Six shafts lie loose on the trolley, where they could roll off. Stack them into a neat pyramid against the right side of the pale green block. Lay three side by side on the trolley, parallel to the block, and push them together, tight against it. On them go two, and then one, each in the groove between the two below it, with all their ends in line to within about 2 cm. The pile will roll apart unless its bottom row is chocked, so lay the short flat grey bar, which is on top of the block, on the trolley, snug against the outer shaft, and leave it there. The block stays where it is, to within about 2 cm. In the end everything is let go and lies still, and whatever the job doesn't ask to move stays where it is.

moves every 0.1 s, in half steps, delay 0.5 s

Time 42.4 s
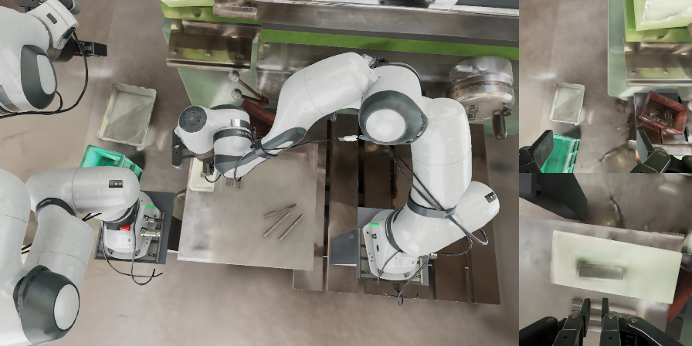C575 R463778332500600499496501600017e569656329 L392694382504588548600500492089e400646231

R504498501
R504498501
R504498501
R504498501
R504498501
R504498501
R504498501
R504498501
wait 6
R485514501500502500540
R471528501500502500540
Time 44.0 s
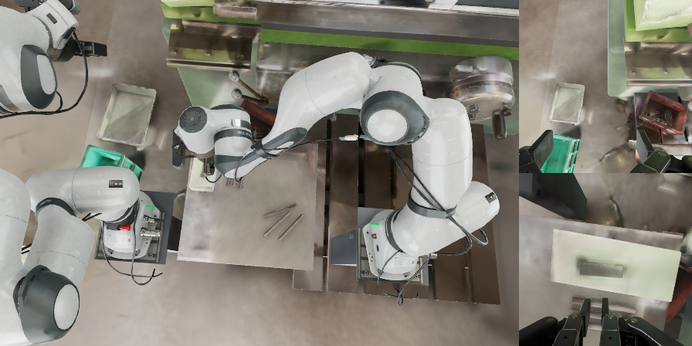C575 R464778332500600500495500600017e569655329 L392694382504588548600500492089e400646231

R461540502500502500540
R450552502500504500540
R451546499498504501540
R458550499498504501534
R465550501501504502524
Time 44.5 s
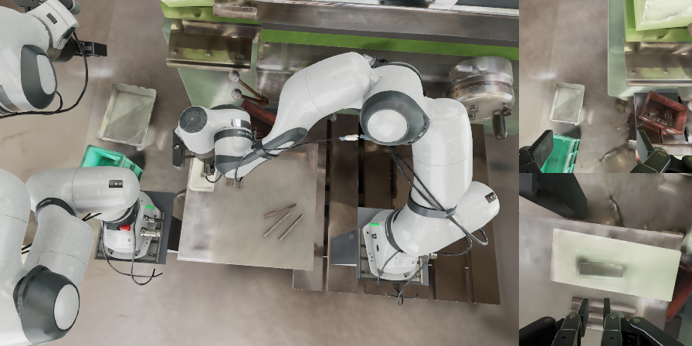C575 R464778332500600500495500600030e568656329 L392694382504588548600500492089e400646231

R470544504501504502515
R472542503501504502506
R473540501
R473538501
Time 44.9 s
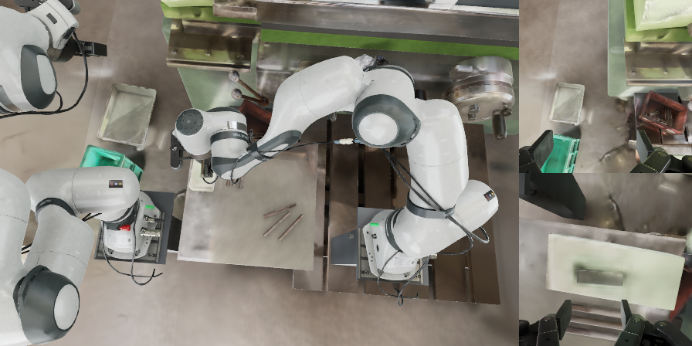C575 R461783332501600500496500600067e565658328 L392694382504588548600500492089e400646231

R473536501
R472534499
R470532499
R470532499
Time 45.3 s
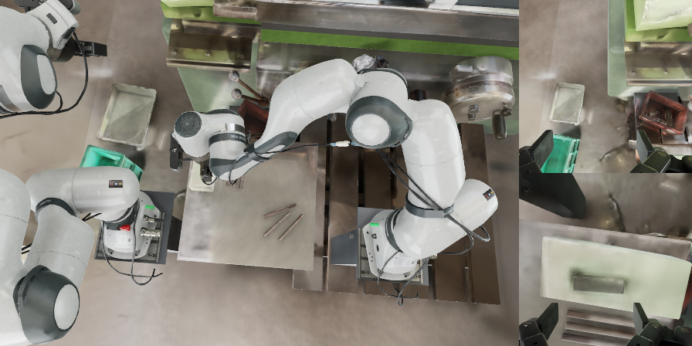C575 R460786332502600500496500600082e564661329 L392694382504588548600500492089e400646231

R470532499
R472530499
R472526499
R472524499
